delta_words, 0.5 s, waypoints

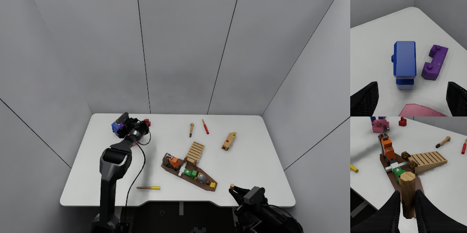R 257 753 234, -55 44 71, 79 1 61, 13. L -286 862 618, -64 62 45, 55 -4 83, 72. Camera 970, 2 77 63, 100 -2 0

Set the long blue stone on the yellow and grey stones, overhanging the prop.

R right 0 tipaway 0 close 13 L down 11 near 9 tipnear 1 ccw 2 tipleft 2 open 1
